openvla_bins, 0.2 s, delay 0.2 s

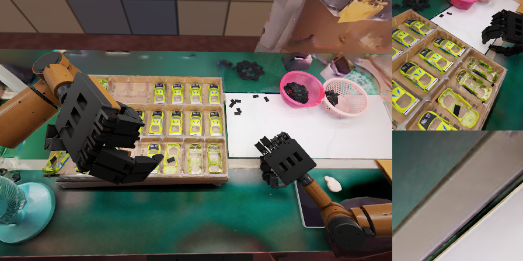R 285 97 797, -3 6 100, 4 100 -5, 42, tips -97 -78 145, -98 -118 151, -74 -136 149, -37 -90 43, -19 -109 34. L -137 61 429, 47 35 81, 86 3 -51, 67, tips -95 70 152, -115 139 154, -91 159 152, -37 90 43, -19 109 34. Camera 776, 3 -41 -91

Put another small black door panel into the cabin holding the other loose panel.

128 127 129 128 128 128 69 128 128 128 128 128 128 128 128 128 128 128 128 128 128 128 128 128 128 128 128 128 112 128 128 128 128 128 128 128 128 128 128 128 128 128 128 128
